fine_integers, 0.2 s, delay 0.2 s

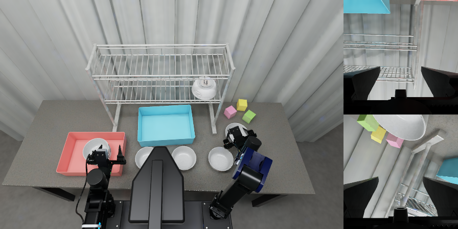R 387 -390 187, 90 1 -43, -20 89 -41, 84. L 248 247 292, 99 -1 -10, 1 100 -3, 84. Camera -119 -47 1142, 55 1 -84, 1 -100 -1
38674,-38958,18669,-4790,19705,-2891,8353,24812,24749,29246,-182,16755,-305,8380

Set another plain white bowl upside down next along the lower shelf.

34333,-39605,14135,-1593,20942,-1236,8344,24813,24752,29252,-181,16754,-302,8380
